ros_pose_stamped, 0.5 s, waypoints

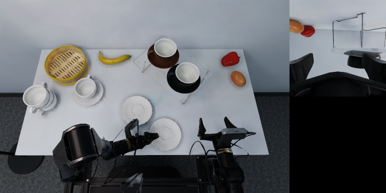R 180 -291 144, 95 2 -31, -4 100 -4, 99. L 126 -39 40, 31 -83 -47, -17 44 -88, 49. Camera -6 -1 881, 37 0 -93, 0 -100 0
right_pose: {position: {x: 0.1796, y: -0.2914, z: 0.1439}, orientation: {x: -0.026, y: 0.810, z: -0.004, w: 0.587}}
right_gripper: {position: 0.0995}
left_pose: {position: {x: 0.1264, y: -0.0392, z: 0.0396}, orientation: {x: -0.154, y: 0.843, z: -0.508, w: 0.090}}
left_gripper: {position: 0.0492}

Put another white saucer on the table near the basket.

right_pose: {position: {x: 0.1796, y: -0.2916, z: 0.1441}, orientation: {x: -0.026, y: 0.809, z: -0.005, w: 0.587}}
right_gripper: {position: 0.0998}
left_pose: {position: {x: 0.1176, y: -0.0149, z: 0.0748}, orientation: {x: -0.155, y: 0.867, z: -0.467, w: 0.079}}
left_gripper: {position: 0.0494}
